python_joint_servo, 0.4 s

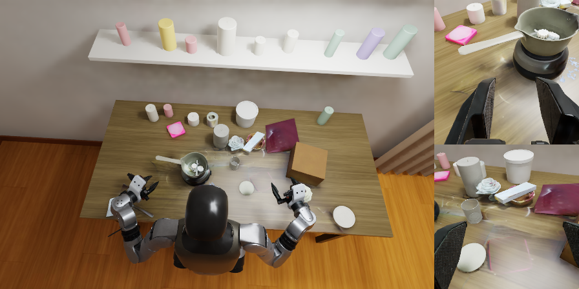R joints 4 -25 -58 -32 19 53 69, 233 -278 192, 89 38 -26, 37 -93 -7, 82. L joints 11 32 54 -38 -14 48 -77, 214 244 176, 76 -49 -43, -56 -83 -5, 34. Camera -116 -20 1149, 47 1 -88, 6 -100 2
right.servo_j([0.063, -0.441, -1.017, -0.562, 0.335, 0.927, 1.197])
right.gripper.move(0.082)
left.servo_j([0.184, 0.562, 0.942, -0.665, -0.251, 0.839, -1.340])
left.gripper.move(0.034)

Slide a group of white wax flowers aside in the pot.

left.servo_j([-0.244, 0.948, 0.321, -0.591, -0.267, 1.145, -1.163])
left.gripper.move(0.033)
